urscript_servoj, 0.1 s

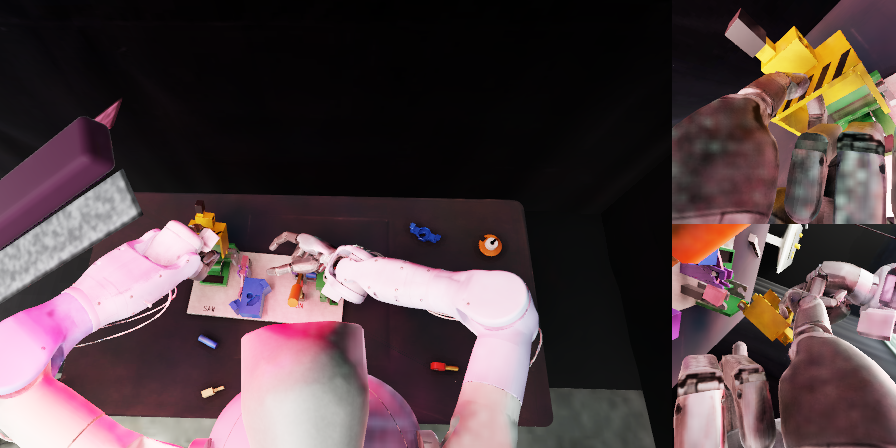R joints 92 -25 -29 86 -21 -20 2, 452 100 140, -19 89 -42, -89 2 45, 67, tips -60 -50 201, -58 -130 203, -28 -74 101, -8 -76 93, 11 -84 84. L joints 119 -53 -42 98 104 -57 15, 523 270 169, 83 -28 -49, -50 2 -87, 4, tips -42 89 189, -42 101 189, -28 79 96, -7 80 91, 12 87 82. Camera 74 -35 1201, 41 -1 -91, -3 -100 0
servoj([1.6015, -0.4429, -0.5080, 1.5091, -0.3582, -0.3497, 0.0400]) # right
rq_move(73) # right
set_thumb([-0.060, -0.050, 0.201]) # right
set_index([-0.058, -0.130, 0.203]) # right
set_middle([-0.028, -0.074, 0.101]) # right
set_ring([-0.008, -0.076, 0.093]) # right
set_little([0.011, -0.084, 0.084]) # right
servoj([2.0691, -0.9317, -0.7276, 1.7148, 1.8191, -0.9894, 0.2593]) # left
rq_move(245) # left
set_thumb([-0.042, 0.089, 0.189]) # left
set_index([-0.042, 0.101, 0.189]) # left
set_middle([-0.028, 0.079, 0.096]) # left
set_ring([-0.007, 0.080, 0.091]) # left
set_little([0.012, 0.087, 0.082]) # left

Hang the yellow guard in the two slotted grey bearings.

rq_move(66) # right
set_thumb([-0.060, -0.051, 0.201]) # right
set_index([-0.057, -0.130, 0.203]) # right
servoj([2.0580, -0.9397, -0.7288, 1.7224, 1.8088, -0.9612, 0.2625]) # left
rq_move(255) # left
set_thumb([-0.042, 0.088, 0.189]) # left
